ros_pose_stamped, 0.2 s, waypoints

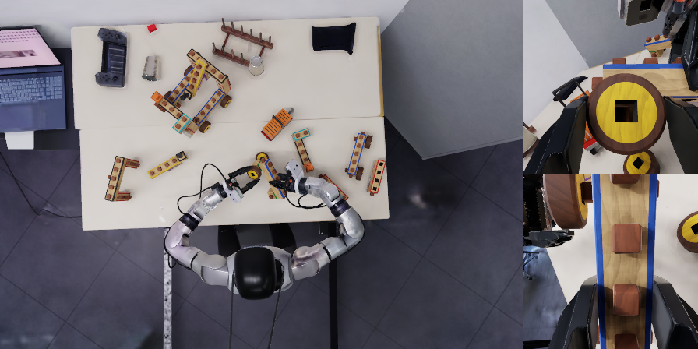R 281 -73 120, 24 85 -47, 60 -51 -61, 31. L 305 -1 159, 41 -91 2, -79 -37 -48, 51. Camera 240 -24 1505, 5 -1 -100, -9 -100 0
right_pose: {position: {x: 0.2813, y: -0.0727, z: 0.1200}, orientation: {x: -0.828, y: -0.223, z: -0.265, w: 0.441}}
right_gripper: {position: 0.0312}
left_pose: {position: {x: 0.3046, y: -0.0011, z: 0.1592}, orientation: {x: 0.477, y: -0.514, z: 0.677, w: 0.225}}
left_gripper: {position: 0.0510}

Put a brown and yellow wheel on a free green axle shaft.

right_pose: {position: {x: 0.2811, y: -0.0725, z: 0.1208}, orientation: {x: -0.826, y: -0.227, z: -0.266, w: 0.442}}
right_gripper: {position: 0.0000}
left_pose: {position: {x: 0.3084, y: -0.0035, z: 0.1572}, orientation: {x: 0.479, y: -0.515, z: 0.675, w: 0.224}}
left_gripper: {position: 0.0103}
